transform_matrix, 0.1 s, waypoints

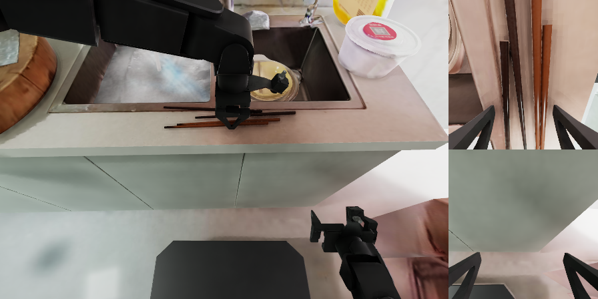R 334 -269 -178, 83 -9 -54, -1 -99 14, 99. L 521 7 16, 0 0 -100, -100 0 0, 67. Base. Camera 218 23 377, 50 0 -87, 0 -100 0
right matrix: 0.551 -0.010 0.834 0.334 0.111 -0.990 -0.085 -0.269 0.827 0.139 -0.544 -0.178; gripper: 0.099
left matrix: -0.004 -1.000 -0.005 0.521 -1.000 0.004 -0.003 0.007 0.003 0.005 -1.000 0.016; gripper: 0.067
base: 0.000 0.000 0.000

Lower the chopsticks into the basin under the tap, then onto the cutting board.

right matrix: 0.548 -0.013 0.836 0.334 0.112 -0.990 -0.089 -0.269 0.829 0.143 -0.541 -0.178
left matrix: -0.006 -1.000 -0.003 0.521 -1.000 0.006 -0.005 0.007 0.005 0.003 -1.000 0.016; gripper: 0.068
base: 0.000 0.000 0.001
